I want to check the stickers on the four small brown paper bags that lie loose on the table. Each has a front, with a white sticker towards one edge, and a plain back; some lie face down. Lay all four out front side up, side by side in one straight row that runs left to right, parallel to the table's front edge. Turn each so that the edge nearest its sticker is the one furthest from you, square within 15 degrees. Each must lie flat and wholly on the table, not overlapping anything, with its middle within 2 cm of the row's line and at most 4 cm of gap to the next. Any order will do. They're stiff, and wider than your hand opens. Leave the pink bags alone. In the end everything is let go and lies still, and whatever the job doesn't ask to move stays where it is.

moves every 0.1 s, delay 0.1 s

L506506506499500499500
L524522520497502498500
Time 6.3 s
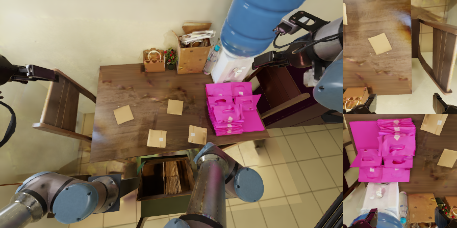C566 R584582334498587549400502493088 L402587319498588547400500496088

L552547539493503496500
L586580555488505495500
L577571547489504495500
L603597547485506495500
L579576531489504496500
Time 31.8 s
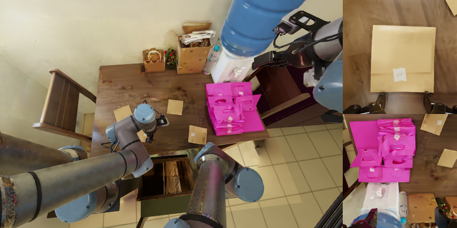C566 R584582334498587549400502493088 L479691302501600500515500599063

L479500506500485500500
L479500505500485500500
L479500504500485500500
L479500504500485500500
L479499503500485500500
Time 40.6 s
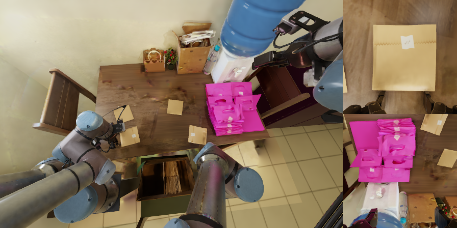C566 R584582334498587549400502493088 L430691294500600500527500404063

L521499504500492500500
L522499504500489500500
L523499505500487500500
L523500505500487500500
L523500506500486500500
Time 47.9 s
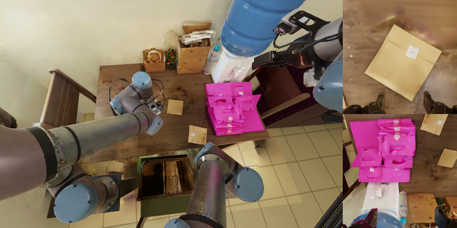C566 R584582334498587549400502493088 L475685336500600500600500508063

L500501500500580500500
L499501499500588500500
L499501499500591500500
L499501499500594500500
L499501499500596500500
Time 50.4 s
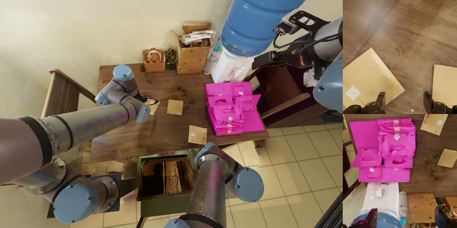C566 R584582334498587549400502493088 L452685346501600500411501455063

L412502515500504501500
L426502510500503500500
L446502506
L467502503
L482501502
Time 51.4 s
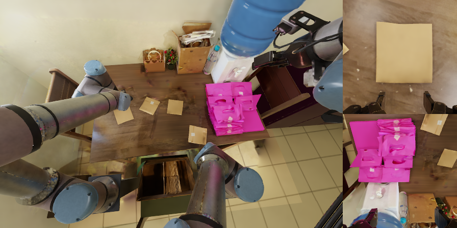C566 R584582334498587549400502493088 L424686351501600501409501459063

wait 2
L501505500
L500509501
L500512501
L500514500
L500512499
L500511498
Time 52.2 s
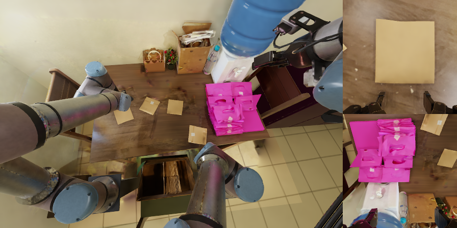C566 R584582334498587549400502493088 L424688352501600501409501459063

L501508497
L501506497
L502503495
L503502494
L504501492
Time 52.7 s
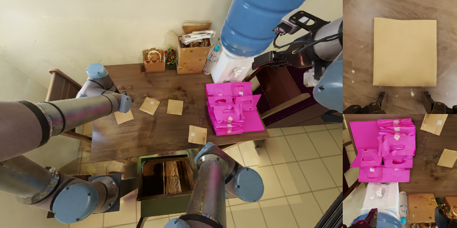C566 R584582334498587549400502493088 L424691351501600501409501459063

L504500492
L506499488
L507499485
L508499482500499500500
L508499481
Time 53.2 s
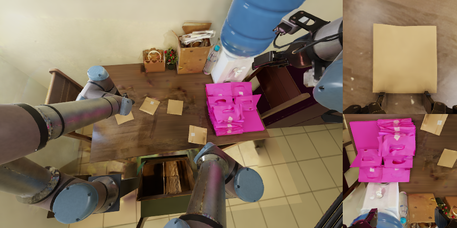C566 R584582334498587549400502493088 L426691348501600500409501459063

L509499480
L509499479500498500500
L509499479
L509499479500498500500
L510499479
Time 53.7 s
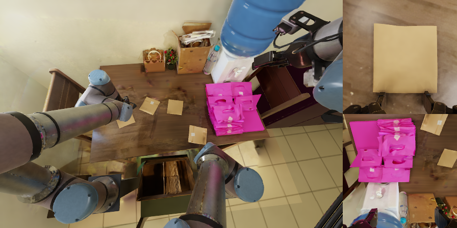C566 R584582334498587549400502493088 L428691342501600500410501457063

L510500479500498500500
L510500479
L510500479500497500500
L510499479
L510499479
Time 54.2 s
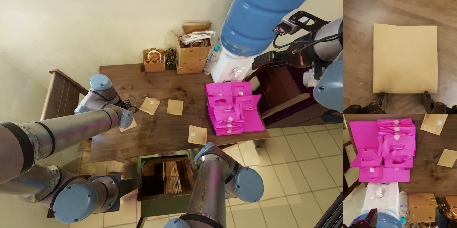C566 R584582334498587549400502493088 L431691336501600500411501455063

L510499479500498500500
L510499479
L510500479500498500500
L510500479
L511500480500498500500
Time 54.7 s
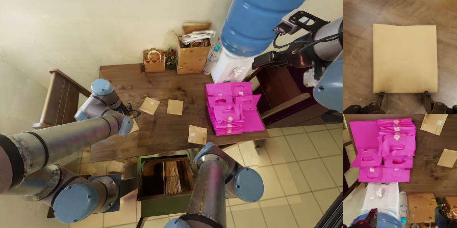C566 R584582334498587549400502493088 L434691330500600500412500453063

L511499480500498500500
L511499480500497500500
L511499480
L511499479
L511500479500498500500
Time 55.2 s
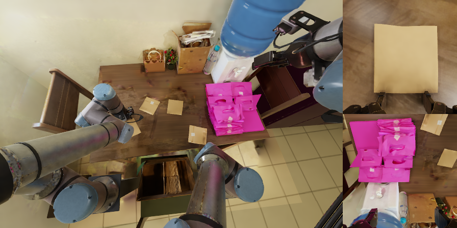C566 R584582334498587549400502493088 L437691324500600500413500451063

L511500479
L511500480500498500500
L511500480
L511499480500498500500
L511499480501498500500
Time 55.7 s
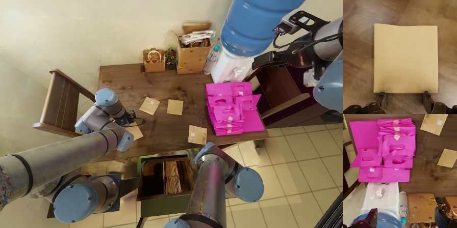C566 R584582334498587549400502493088 L440691318500600500414500449063

L511499480501497500500
L511499480
L511500480
L511500480500498500500
L511500480
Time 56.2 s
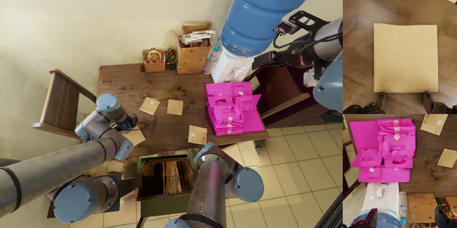C566 R584582334498587549400502493088 L444691312501600500415501447063

L512500480500498500500
L512500480
L512500480500498500500
L512499481
L512499481500498500500
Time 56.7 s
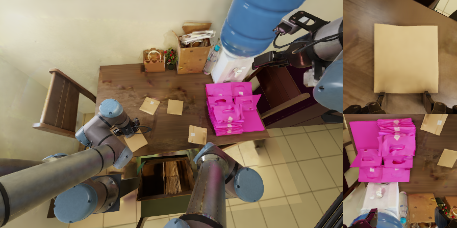C566 R584582334498587549400502493088 L447691306500600500416501445063

L512499481500497500500
L512500480
L512500480
L512500480500498500500
L512500480
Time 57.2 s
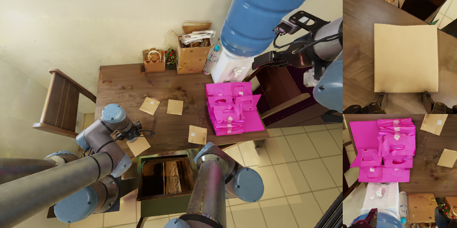C566 R584582334498587549400502493088 L451691300501600500418501443063

L512500481500498500500
L512500481
L512500481500498500500
L512500481
L510500485
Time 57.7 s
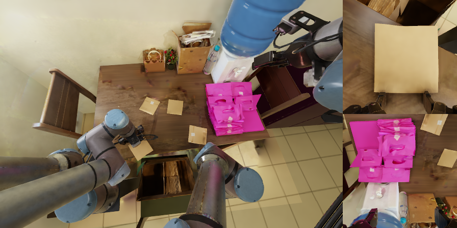C566 R584582334498587549400502493088 L455691295501600500419501441063

L509500486500498500500
L508500487
L508500488
L508500488
L507500489
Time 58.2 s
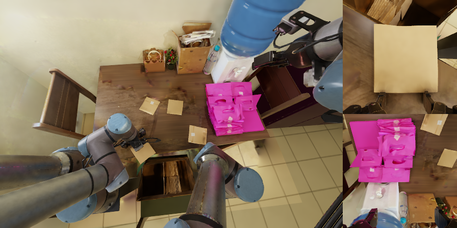C566 R584582334498587549400502493088 L458691291501600500420501440063

L507500489
L506500490
L504500493
L503500495
L501499498
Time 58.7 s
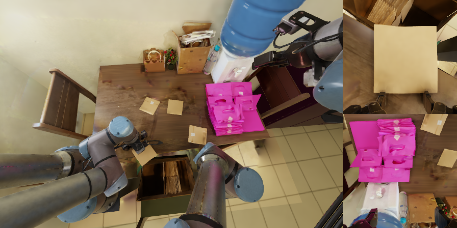C566 R584582334498587549400502493088 L460691288501600500420501439063

L500497499
L499493500
L498488501
L498484503
L498481503
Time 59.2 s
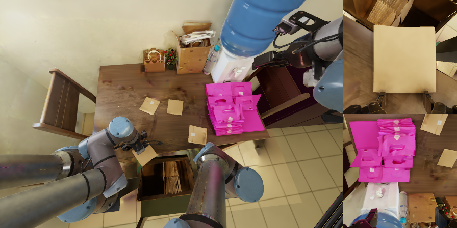C566 R584582334498587549400502493088 L459690287500600500420501439063

L498485503
L499489502
L500493501
L500496501
L500498501
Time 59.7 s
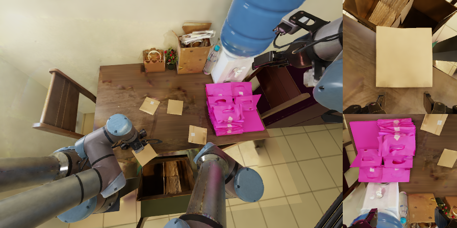C566 R584582334498587549400502493088 L459686288501600500420501439063

hold
hold
hold
hold
L502498497504492500486
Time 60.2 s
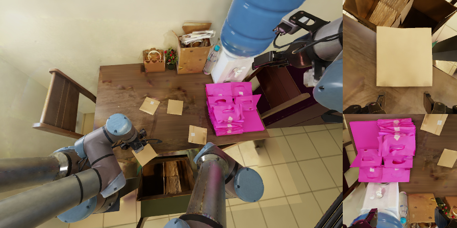C566 R584582334498587549400502493088 L459685288501600500420501440063

L504496493508485499486
L506495490512478499486
L506494487514474499490
L507494486515472499500
L507493486516471499500
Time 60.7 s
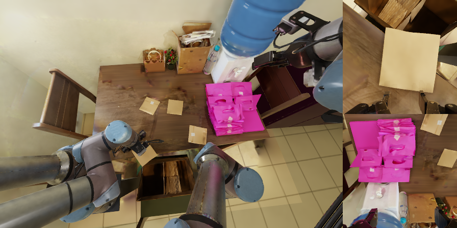C566 R584582334498587549400502493088 L460684286501600509431507428049

L508493486517470499500
L508493486517470500500
L509494485518470500500
L509494485518470500500
L509494485519471500500
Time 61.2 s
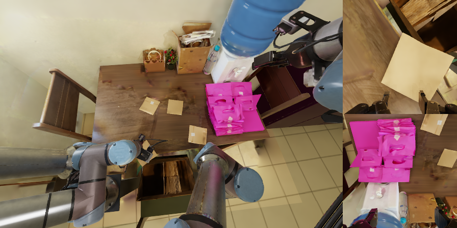C566 R584582334498587549400502493088 L463682282495597525455521413049

L510493484519472500500
L511493484519473500500
L512493484519473500500
L512494484519475501500
L512494483519476501500
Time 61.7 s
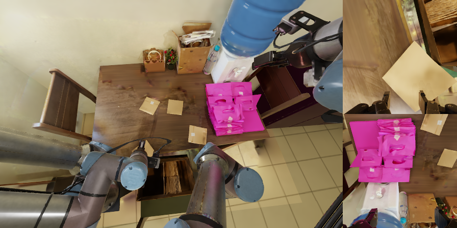C566 R584582334498587549400502493088 L466680277485590540482538409049

L512495483519477501500
L513496483518478501500
L513497483518479501500
L513499483518480501500
L513500483519481501500
